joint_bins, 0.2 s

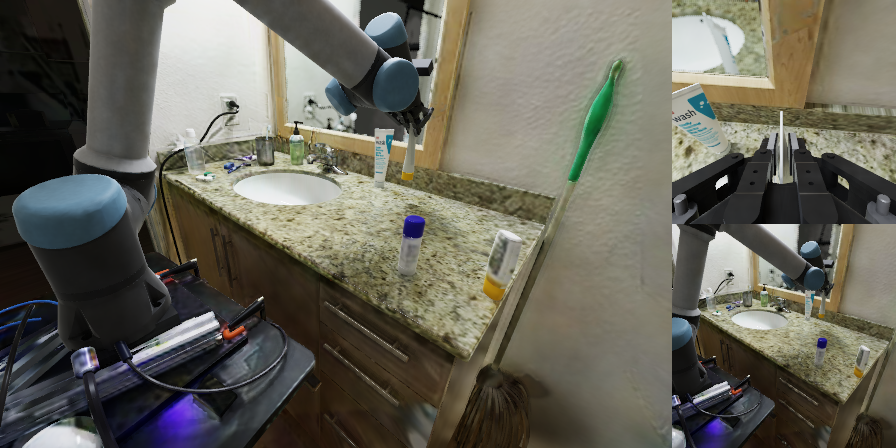R joints -207 -71 102 -162 -68 -24, 725 -114 216, 71 6 -70, 9 -100 1, 10. Camera -20 -508 328, 66 60 -45, 68 -73 2

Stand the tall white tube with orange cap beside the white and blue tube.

129 129 127 128 127 129 1
